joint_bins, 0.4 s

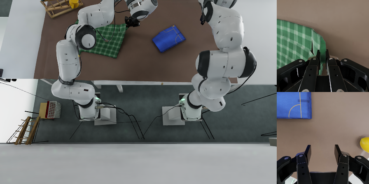R joints -63 -16 52 -119 13 109 -47, 504 -446 229, 0 0 -100, 54 -84 0, 51. L joints -10 44 -48 -81 56 86 -60, 576 102 78, 11 53 -84, 0 -85 -53, 12. Camera -237 15 1139, 25 0 -97, 1 -100 0

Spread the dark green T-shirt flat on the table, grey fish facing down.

128 128 128 128 128 128 128 148 121 136 130 142 130 122 135 0
